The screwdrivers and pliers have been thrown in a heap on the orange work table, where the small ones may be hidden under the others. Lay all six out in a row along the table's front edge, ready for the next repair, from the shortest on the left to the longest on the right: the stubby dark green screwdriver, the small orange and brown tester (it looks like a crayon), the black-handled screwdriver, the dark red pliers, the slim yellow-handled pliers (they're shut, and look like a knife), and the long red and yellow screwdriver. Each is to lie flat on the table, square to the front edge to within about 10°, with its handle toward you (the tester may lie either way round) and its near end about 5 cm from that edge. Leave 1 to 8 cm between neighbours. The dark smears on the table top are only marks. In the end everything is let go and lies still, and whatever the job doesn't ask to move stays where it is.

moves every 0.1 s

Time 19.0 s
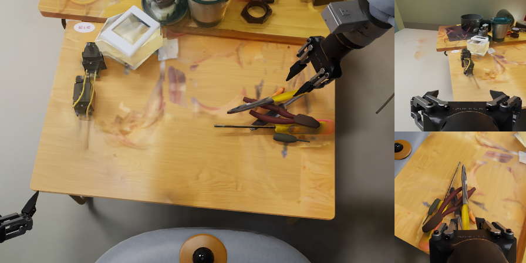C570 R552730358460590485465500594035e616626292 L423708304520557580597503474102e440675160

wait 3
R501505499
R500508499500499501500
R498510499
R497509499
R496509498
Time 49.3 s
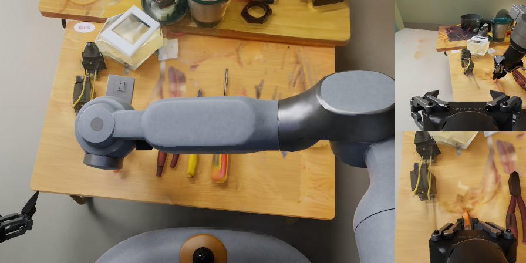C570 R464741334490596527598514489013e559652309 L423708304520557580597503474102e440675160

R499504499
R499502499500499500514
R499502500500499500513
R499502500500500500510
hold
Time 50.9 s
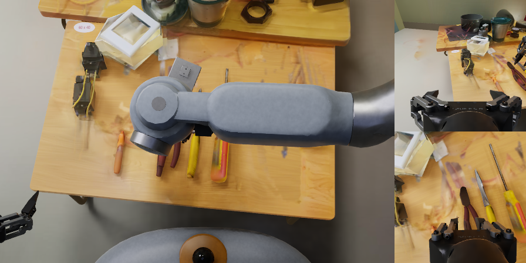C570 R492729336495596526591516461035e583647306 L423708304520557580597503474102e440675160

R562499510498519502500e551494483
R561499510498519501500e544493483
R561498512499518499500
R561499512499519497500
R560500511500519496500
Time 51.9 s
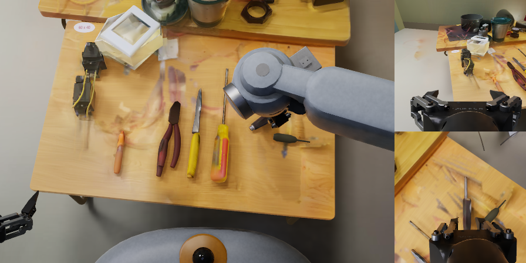C570 R541734346515596523556511418035e609644293 L423708304520557580597503474102e440675160

R504503500
hold
hold
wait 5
R501504501
R502507502
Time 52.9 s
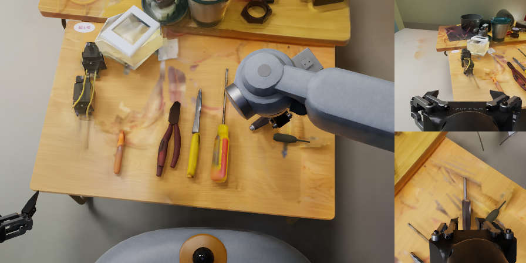C570 R541735346515596523556511418035e610645293 L423708304520557580597503474102e440675160

R503509502
R502509502
R502508502
R501508502
R500508502
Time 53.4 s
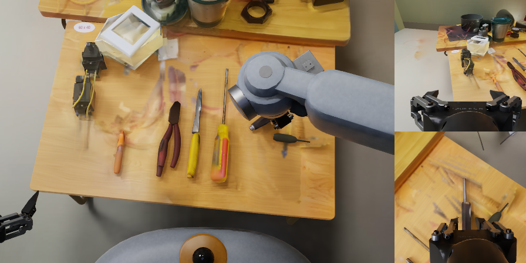C570 R543739347515596523555511417035e609646292 L423708304520557580597503474102e440675160

R500508502
R500508502
R500508501
R500506501500500500491
R500504500500499500491
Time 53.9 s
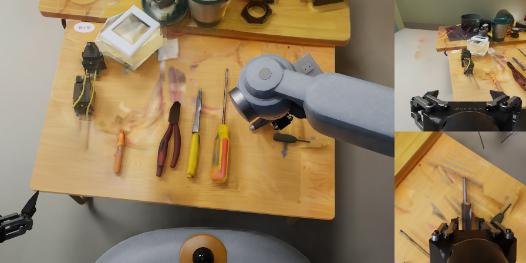C570 R543742348515596523555511417031e609648292 L423708304520557580597503474102e440675160

R499501500500499500473
R499500500500500499477
R499500500500500499487
R499500500499500500487
R500500500499500500487
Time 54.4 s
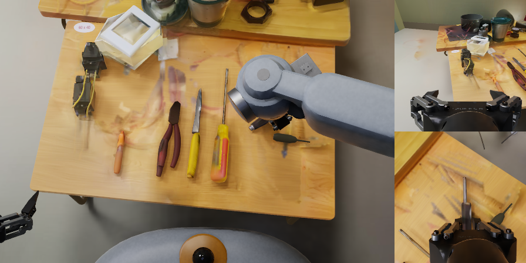C570 R543743348516596523556511418020e609648292 L423708304520557580597503474102e440675160

hold
R500494500
R500488500
R498476500
R499467501
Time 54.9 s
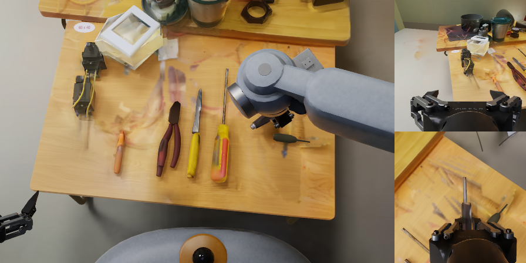C570 R543737347516596522556509418020e609645293 L423708304520557580597503474102e440675160

R499471503
R499479503
R500490500
R499495501
hold
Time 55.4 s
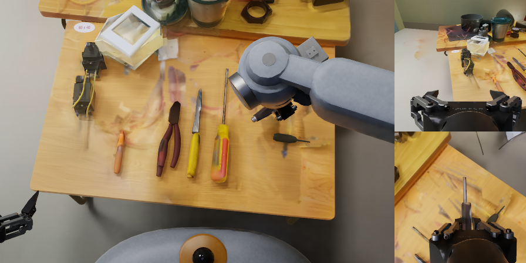C570 R543730348516596523556510418020e610642294 L423708304520557580597503474102e440675160

hold
R491499498500497501490
R483499495500494501490
R462499489499486502490
R446500485498480503490
R438500483499478504490
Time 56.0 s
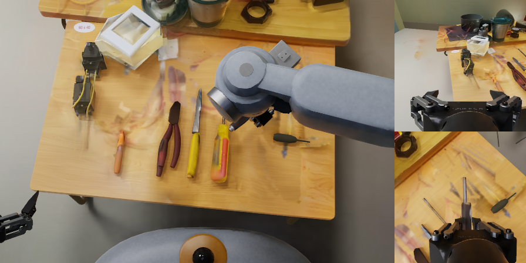C570 R527730344508597524572511431020e603643298 L423708304520557580597503474102e440675160

R437500482500478504490
R436500481500477501490
R436500481500477498490
R437500483501478496490
R439500485501479494490
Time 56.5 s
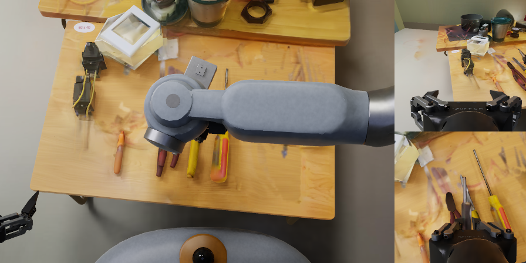C570 R494730334500597525593509465020e583645307 L423708304520557580597503474102e440675160

R440503484501479494490
R441506486502480495490
R462522491501487497490
R480535496501493499490e477510499
R497531498e490506498
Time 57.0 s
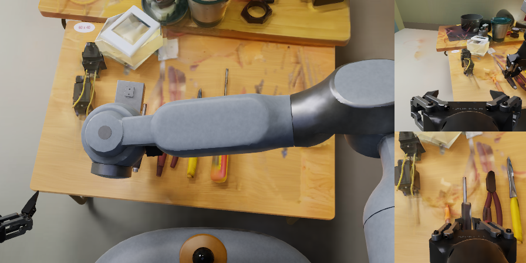C570 R474739329499596526599504489020e563647310 L423708304520557580597503474102e440675160

R500517498
R499506500
R499504500
R499502500500500500514
R499502500500500500514
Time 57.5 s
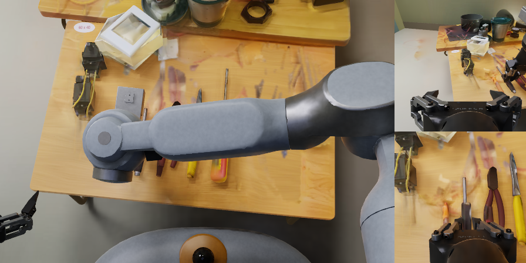C570 R474742329499596526599504489025e561648310 L423708304520557580597503474102e440675160

R499501500500500500511
hold
hold
hold
R499495498
R500489497
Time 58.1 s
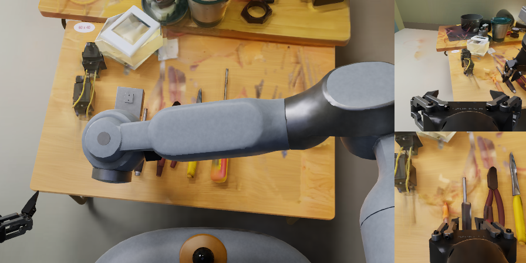C570 R474741329499596526599503489032e563647310 L423708304520557580597503474102e440675160

R504474494499497500500
R509462492499495499500
R530469499498483499500
R548482503496471499500
R564493510498469501500
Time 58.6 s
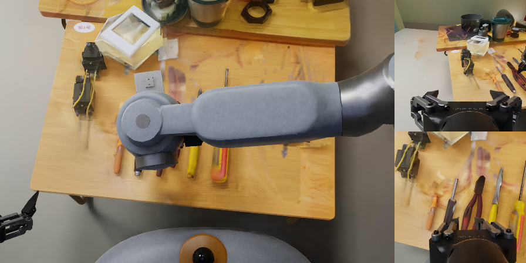C570 R487730328493597521598503521032e579637310 L423708304520557580597503474102e440675160

R561496508500469505500
R565499506502469502500
R566500506504468499500
R565500506502468493500
R566500506500470487500
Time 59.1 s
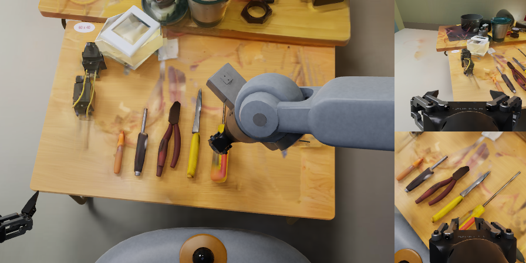C570 R517730329482597514568502573032e607619298 L423708304520557580597503474102e440675160

R568497514499470482500
R568498516496472478500e441407510
R563501518495473480500e448442508
R556505516493473484500
R537510509494482491500
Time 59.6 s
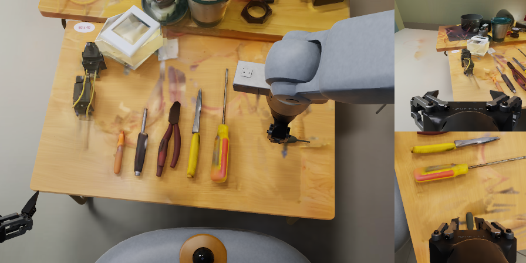C570 R545732334506600500521499598032e588587303 L423708304520557580597503474102e440675160

R519512506497489496500
R508508501499495499500e480494504
R503503500e484492502
R503499502
hold
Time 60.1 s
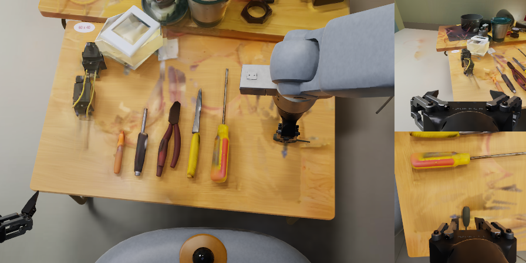C570 R548735334508600499514500599032e582585305 L423708304520557580597503474102e440675160

hold
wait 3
R500503500
R501507500
R501510499e486501505
R501511499e483501505
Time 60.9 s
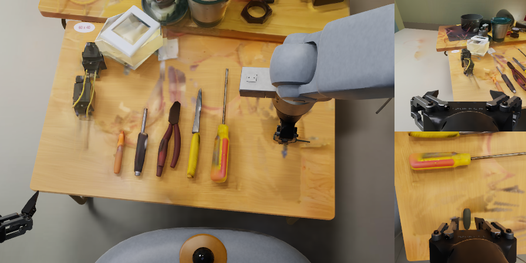C570 R548738334508600499515500599032e580586306 L423708304520557580597503474102e440675160

R504510500
R504510501
R502511500
R501511500
R501507499499500499491e493504503
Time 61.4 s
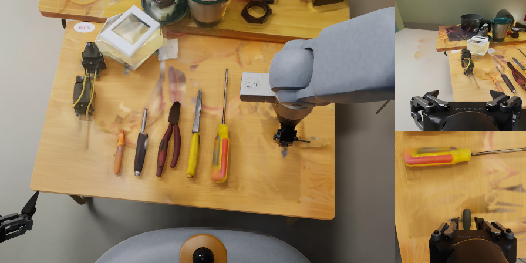C570 R549742334508600499515500599031e577588307 L423708304520557580597503474102e440675160

R501504499499500499491e492501502
R500501500500500500471
R501500500500500500475
R500500500500500500484
R500500500500500500484
R500500500500500500484
hold
R500494500
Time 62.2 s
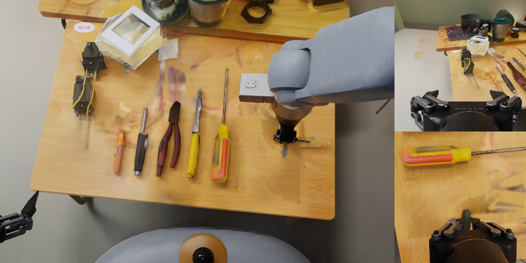C570 R549743334509600499514500599017e576588307 L423708304520557580597503474102e440675160

R500489500
R500477500
R500468499
R500472501
R500481501
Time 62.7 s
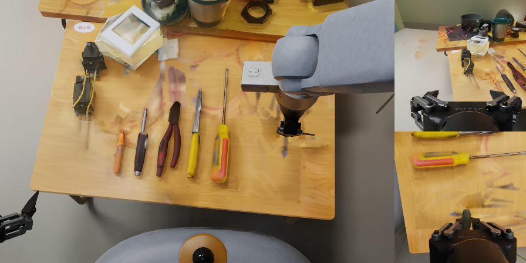C570 R549732335509600499514500599017e577580303 L423708304520557580597503474102e440675160

R500491500
R500497500
hold
hold
R491500498500496501490
R482500497500492503490
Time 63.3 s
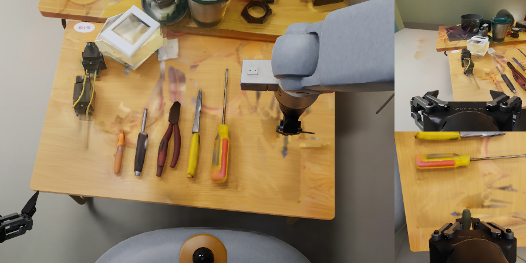C570 R547730334508600499511500599017e577578303 L423708304520557580597503474102e440675160

R461500495503483508490
R447500493506475511490
R438499489509471513490
R436499489511471513490e514515504
R436500487510471509490e511522509
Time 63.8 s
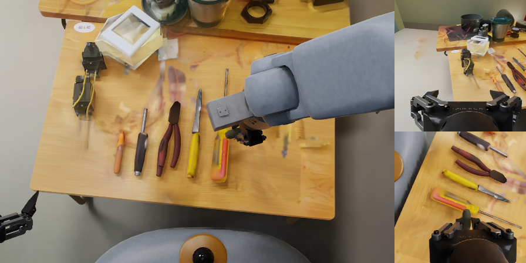C570 R519730333486598514465482592017e575580304 L423708304520557580597503474102e440675160

R433501487509473508490
R432500488508472503490
R434501487506472498490e467518513
R433500491505471496490e468523513
R432500492503472496490
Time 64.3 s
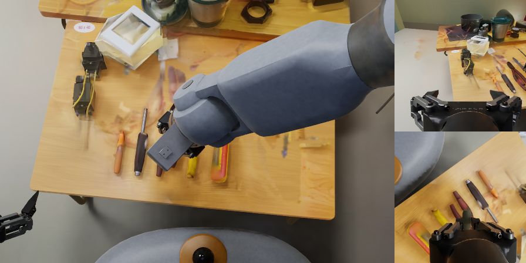C570 R487730327479597515425474560017e564591310 L423708304520557580597503474102e440675160

R430499492503472496490
R433499494503472497490e488554515
R432503492503474501490e501574516
R432507490503476504490
R454523489501485504490
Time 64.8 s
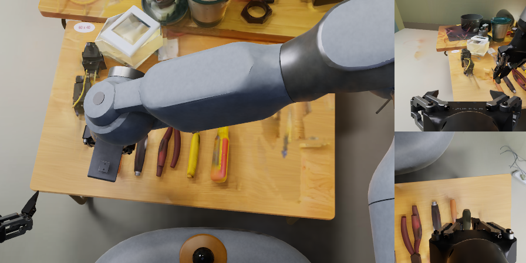C570 R456732326476596513405474514017e555616315 L423708304520557580597503474102e440675160

R473536491500493503490
R491530493e503551495
R496517493
R498507498
R499504501
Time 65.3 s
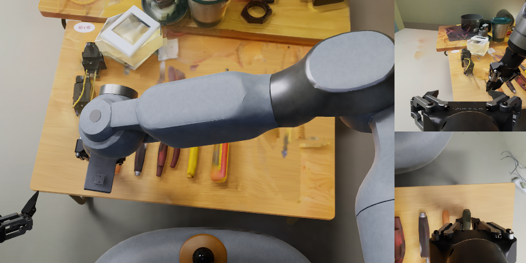C570 R452741323474596512404473511017e555634314 L423708304520557580597503474102e440675160

R499503501500500500514e506517497
R499502501500500500512e507521496
R498502497498501501510
hold
hold
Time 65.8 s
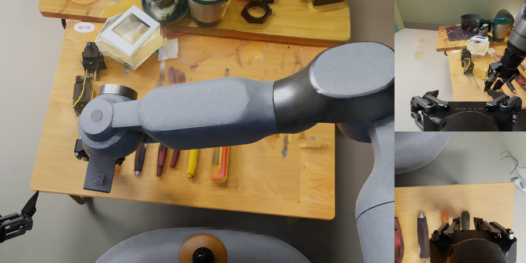C570 R451742323474596511404473511028e557639313 L423708304520557580597503474102e440675160

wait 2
R502495500
R504489499
R509474497
R513462495e524494500
R529464499e539496498
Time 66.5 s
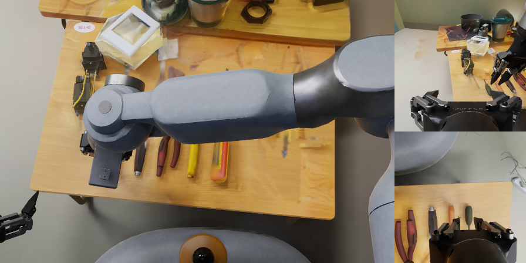C570 R458732323475596511404473511028e565636313 L423708304520557580597503474102e440675160

R542473498500499501500
R557484501500499499500
R560488503500499498500
R563492503e558498481
R563493503499500498500e558501476
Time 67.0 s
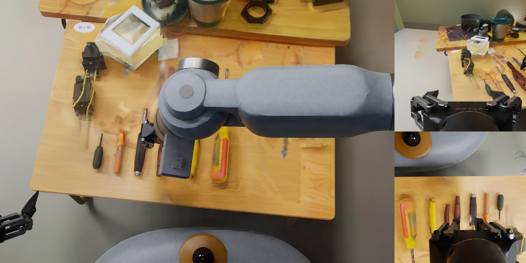C570 R487725324477597511403476510028e592631306 L423708304520557580597503474102e440675160

R561493501
R560492502500500499500
R562492503500500498500
R562492503e547496463
R562492504500501498500e545499458
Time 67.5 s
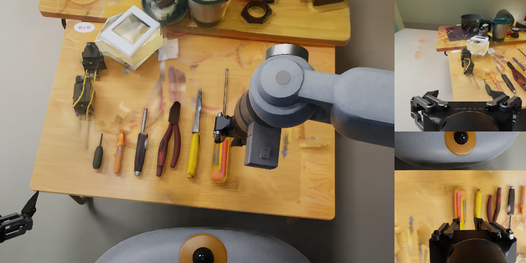C570 R520721326480598509403479510028e618628290 L423708304520557580597503474102e440675160

R562493503
R559493503499500499500
R558493505
R542495505500501499500
R529497504e512502480
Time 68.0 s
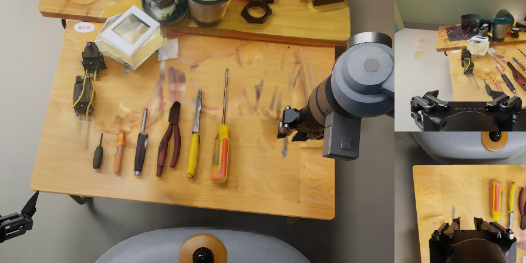C570 R546719327482598508402481511028e632625272 L423708304520557580597503474102e440675160

R511498501e505504491
R503500501
hold
hold
hold
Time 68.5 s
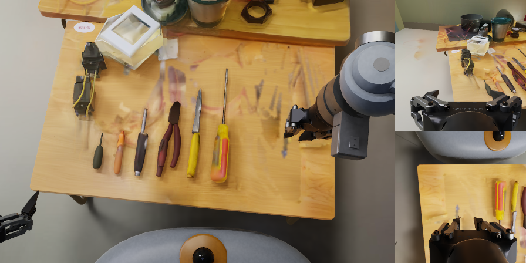C570 R548718327482598508402481511028e634626270 L423708304520557580597503474102e440675160

hold
hold
hold
hold
hold
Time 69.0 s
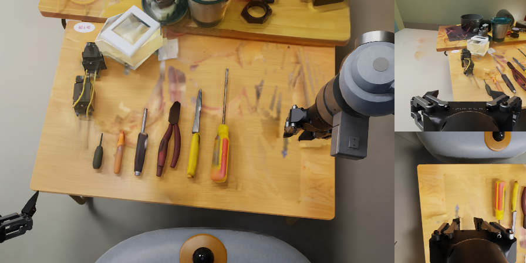C570 R548718327482598508402481511028e634626270 L423708304520557580597503474102e440675160

hold
hold
hold
hold
hold
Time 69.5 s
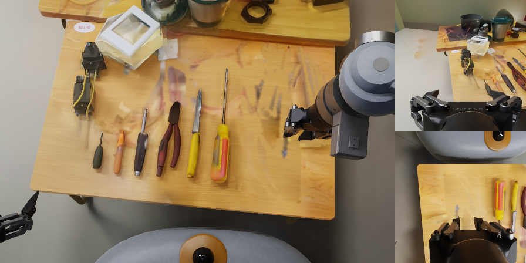C570 R548718327482598508402481511028e634626270 L423708304520557580597503474102e440675160

done
